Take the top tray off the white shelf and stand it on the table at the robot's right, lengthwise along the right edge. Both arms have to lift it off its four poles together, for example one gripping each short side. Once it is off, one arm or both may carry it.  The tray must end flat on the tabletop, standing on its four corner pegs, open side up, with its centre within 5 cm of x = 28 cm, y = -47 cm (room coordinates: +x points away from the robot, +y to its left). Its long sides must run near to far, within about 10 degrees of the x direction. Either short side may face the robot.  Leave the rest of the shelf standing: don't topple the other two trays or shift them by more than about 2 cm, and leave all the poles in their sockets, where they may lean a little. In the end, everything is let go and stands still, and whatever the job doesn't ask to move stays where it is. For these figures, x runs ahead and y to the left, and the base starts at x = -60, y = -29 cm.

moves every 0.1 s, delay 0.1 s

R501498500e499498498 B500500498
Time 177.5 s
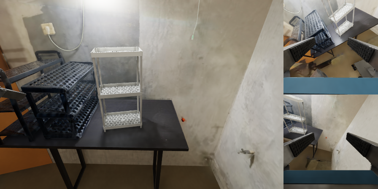C528 R622529308503537593595471508093e672548205 L403546345500563577585540467092e363544308 E500528

R504494500499503501500e496490495
R506486500498506504500e491478490
R507478501498508505500e486469487
R506472504498509505500e480459487
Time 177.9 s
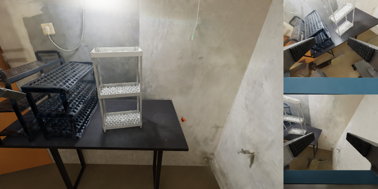C528 R624524308507539592597476503093e669542203 L403546345500563577585540467092e363544308 E500528

R501466509498510505500e474449490
R494461515498511505500e467439497
R486459523497511503500e460432506
R474460533497510502500e453429518
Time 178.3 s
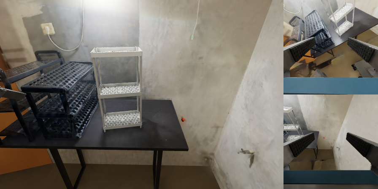C528 R623508313517542589598485488093e656520200 L403546345500563577585540467092e363544308 E500528

R460464544497508502500e448431531
R447472554497505501500e443437543
R434484561496503501500e439445554
R422499566495501501500e437455563
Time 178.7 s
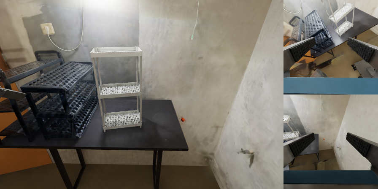C528 R600491337525547585597489478093e630490218 L403546345500563577585540467092e363544308 E500528

R414515567495498502500e436468568
R409530563494497503500e438481569
R408542556493496503500e439493568
R411551547492495503500e443503563
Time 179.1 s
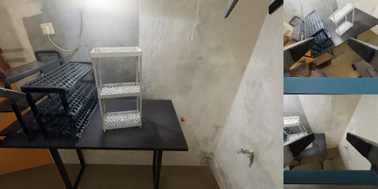C528 R566499362520553583598493481093e606479242 L403546345500563577585540467092e363544308 E500528

R418554537492496504500e449510555
R428553526493496504500e456514545
R442547517493496503500e466515535
R458536510494498503500e475513525
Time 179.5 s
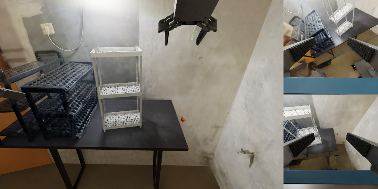C528 R529522378510563577599498489093e585483265 L403546345500563577585540467092e363544308 E500528

R477523504497499502500e486508514
R493510500e496503504
R500502499
hold
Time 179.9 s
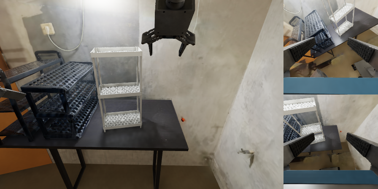C528 R522527379507565576600500490093e580486270 L403546345500563577585540467092e363544308 E500528

R501501499
R501501499
R502501499
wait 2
L505499503499500499500e502499501
L520494510498500495500e510494504
L537488519497499491500e519489508
L552484527495497488500e527484510
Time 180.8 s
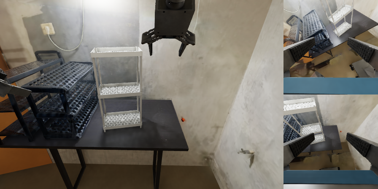C528 R522527379507565576600500490093e580486270 L411543349504566575588533467092e368541309 E500528

L561480534495495486500e534480510
L564479540497494487500e538479509
L563480545498492488500e540479507
L557480546499490489500e541480505
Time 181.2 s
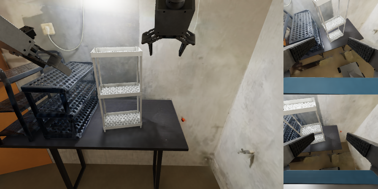C528 R522527379507565576600500490093e580486270 L435536364510568572595514473092e380534313 E500528

L549482543501489491500e539482502
L539485538503490493500e533486500
L527488529503493495500e525491500
L514493517502496498500e515495500
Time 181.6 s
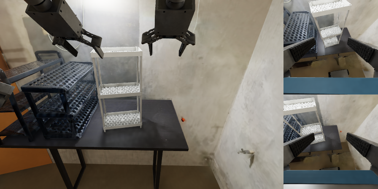C528 R522527379507565576600500490093e580486270 L456528383508565575599500489092e396526314 E500528

L505497506e506498500
L501499501
hold
hold
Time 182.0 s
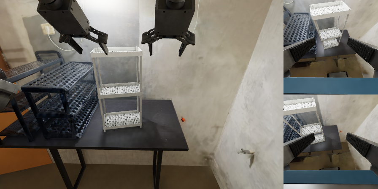C528 R522527379507565576600500490093e580486270 L457527385507565576600500490092e399525314 E500528

hold
B505499502
B509497504
B514496506
B518495507
B519495507
B520495507
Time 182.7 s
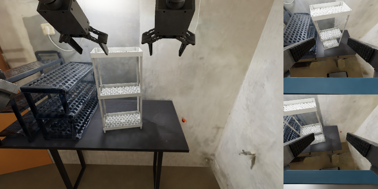C528 R522527380507565576600500490093e580486270 L457527385507565576600500491092e399525314 E500528

B519495507
B519494507
B519494507
B519494508
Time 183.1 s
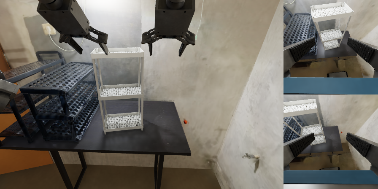C528 R520528378508565576599500490093e577486268 L455527384507565576599500490092e396526313 E500528

B519494508
B520494508
B520494507
B520494507
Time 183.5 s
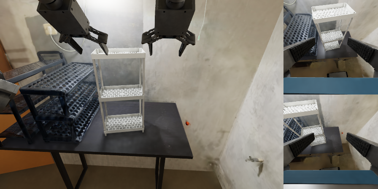C528 R521528379508565576599500490093e578486270 L456527385507565576600500490092e397526314 E500528

B519495507
B519495507
B519495507
B519494508
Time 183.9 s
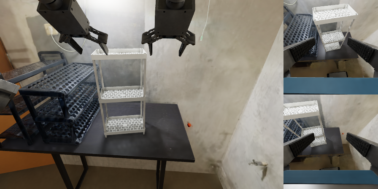C528 R520528379508565576599500489093e577486269 L455528385508565576599500490092e396526314 E500528

B519494508
B519494507
B519494507
B519494507
